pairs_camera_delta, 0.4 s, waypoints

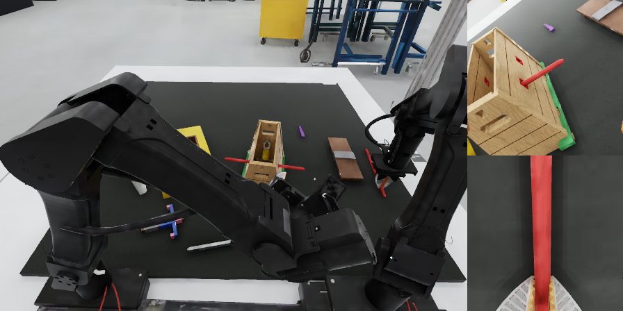R 438 85 747, -1 76 65, 99 10 -11, 7. L 134 74 506, 28 -40 87, 79 61 3, 90. Camera 563, 0 -76 -65

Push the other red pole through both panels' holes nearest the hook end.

R: position x=-3 y=-28 z=-32 rotation rx=-1.7 ry=-1.1 rz=-1.0 grip=-7 | L: position x=+7 y=-16 z=+6 rotation rx=+9.2 ry=-3.6 rz=+7.0 grip=+1
